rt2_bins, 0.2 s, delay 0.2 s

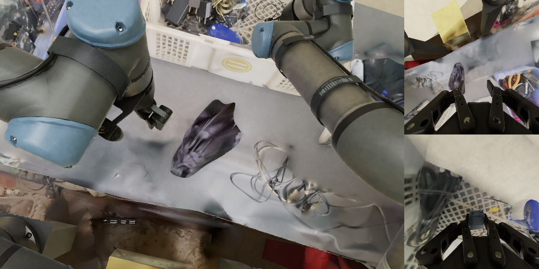R 743 -184 24, 19 15 -97, -49 87 4, 38. L 325 104 239, -3 -9 -100, 34 93 -10, 59. Camera 150 40 849, 26 -10 -96, 22 -96 16

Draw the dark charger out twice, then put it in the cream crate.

0 125 126 151 128 128 128 67 128 128 128 128 128 128 80
